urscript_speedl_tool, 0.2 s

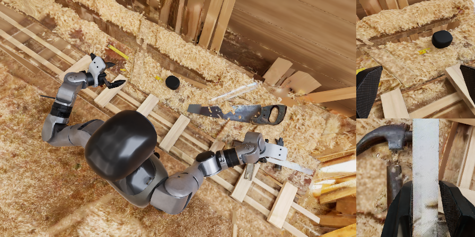R 336 868 100, 51 83 -22, -31 -6 -95, 26. L -236 770 416, 72 50 48, 56 0 -83, 81. Camera 952, 0 96 28, 100 0 0

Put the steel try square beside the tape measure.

speedl(in_tool([-0.050, -0.125, -0.092, 0.55, 0.11, -0.60]), a=5) # right
rq_move(255) # right
speedl(in_tool([0.000, 0.000, 0.000, 0.00, 0.00, 0.00]), a=5) # left
rq_move(0) # left
